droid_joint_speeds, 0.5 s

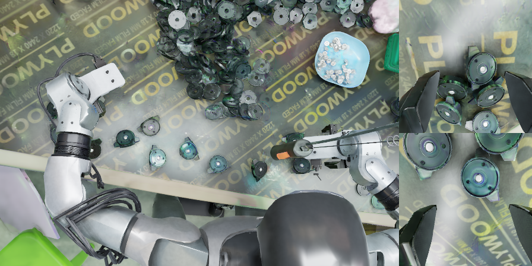R joints -33 -70 39 -26 -22 36 79, 208 -236 58, 1 -8 -100, 99 13 -1, 67. L joints -37 74 -26 17 -4 35 -71, 259 325 58, 11 -14 -98, -80 -60 0, 64. Camera 130 207 874, 10 -15 -98, 9 -98 16

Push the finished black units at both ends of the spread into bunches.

[0.03, 0.02, -0.01, 0.00, -0.01, 0.02, -0.02, 0.17, 0.00, -0.01, 0.00, 0.03, 0.01, -0.02, 0.00, 0.24]
